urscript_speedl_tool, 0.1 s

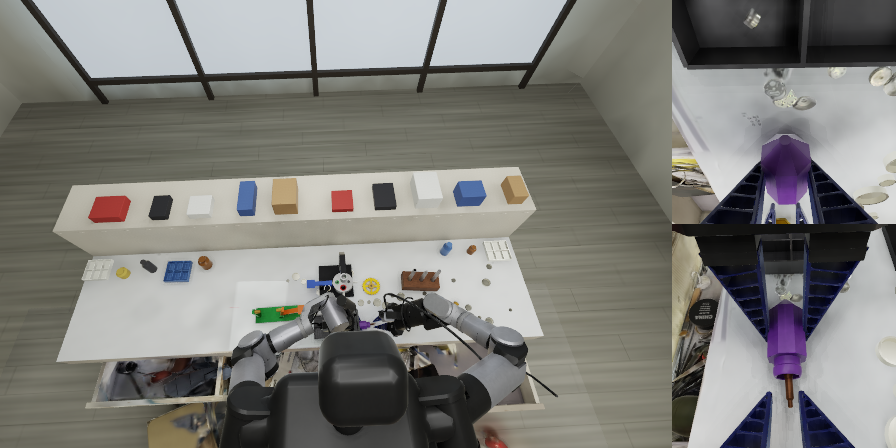R 150 1288 271, -75 65 -8, -9 1 100, 21. L 88 1300 267, 34 94 3, -8 0 100, 31. Camera 1317, 0 87 49, 100 0 0

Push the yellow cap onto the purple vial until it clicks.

speedl(in_tool([-0.070, -0.011, -0.131, 0.01, -0.07, -0.05]), a=5) # right
rq_move(165) # right
speedl(in_tool([0.000, 0.000, 0.000, 0.00, 0.00, 0.00]), a=5) # left
rq_move(255) # left
